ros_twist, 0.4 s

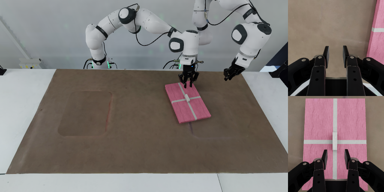R 431 282 145, 46 10 -88, 21 -98 -1, 39. L 413 537 205, 0 0 -100, 20 -98 1, 28. Camera 1056 -56 894, -58 4 -81, 2 100 3

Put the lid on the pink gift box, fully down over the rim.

right_twist: {linear: {x: -0.078, y: -0.118, z: 0.140}, angular: {x: 0.00, y: 0.00, z: 0.00}}
right_gripper: {position: 0.039}
left_twist: {linear: {x: 0.000, y: 0.000, z: 0.000}, angular: {x: 0.00, y: 0.00, z: 0.00}}
left_gripper: {position: 0.028}
